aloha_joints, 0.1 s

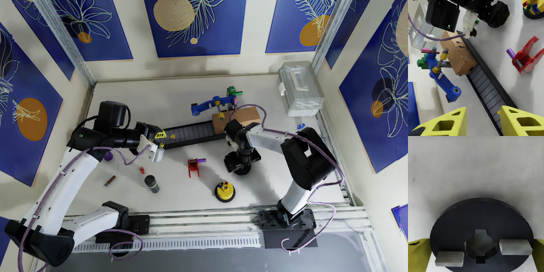R joints 33 94 52 -46 0 11, 225 -163 26, 1 0 -100, 37 -93 0, 83. L joints -22 59 65 -56 33 97, 209 124 279, 30 -71 -64, -63 35 -69, 25. Camera -196 -23 941, 53 1 -85, -3 -100 -3
[-0.381, 1.024, 1.138, -0.972, 0.575, 1.691, 0.27, 0.573, 1.645, 0.907, -0.803, 0.002, 0.188, 0.89]

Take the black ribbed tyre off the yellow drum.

[-0.381, 1.024, 1.138, -0.972, 0.575, 1.691, 0.26, 0.570, 1.681, 0.884, -0.771, -0.005, 0.170, 0.78]
